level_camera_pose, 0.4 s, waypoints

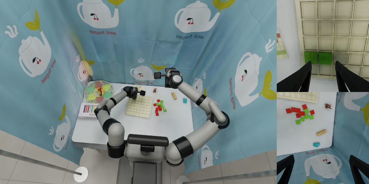R 229 896 644, 2 95 31, 5 -31 95, 89. L -6 1263 722, 18 98 7, -18 10 -98, 37. Camera 1314, 2 85 52, 100 -2 0
R557724411502595531505469595089 L498816431518598507482510402037

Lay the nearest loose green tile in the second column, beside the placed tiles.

L523813419513599501440508420038
